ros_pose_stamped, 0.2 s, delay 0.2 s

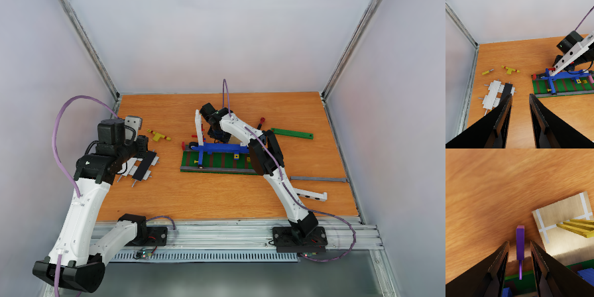R 457 -4 15, 31 -7 -95, -39 -92 -7, 32. L 265 269 282, 75 -10 -65, -14 -99 0, 27. Camera -173 -9 944, 52 0 -85, 0 -100 0
right_pose: {position: {x: 0.4570, y: -0.0044, z: 0.0154}, orientation: {x: -0.966, y: 0.203, z: -0.162, w: 0.000}}
right_gripper: {position: 0.0325}
left_pose: {position: {x: 0.2654, y: 0.2689, z: 0.2818}, orientation: {x: 0.906, y: -0.061, z: 0.419, w: 0.029}}
left_gripper: {position: 0.0270}

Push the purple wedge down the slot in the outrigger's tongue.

right_pose: {position: {x: 0.4572, y: -0.0054, z: 0.0172}, orientation: {x: -0.965, y: 0.205, z: -0.163, w: -0.002}}
right_gripper: {position: 0.0000}
left_gripper: {position: 0.0272}
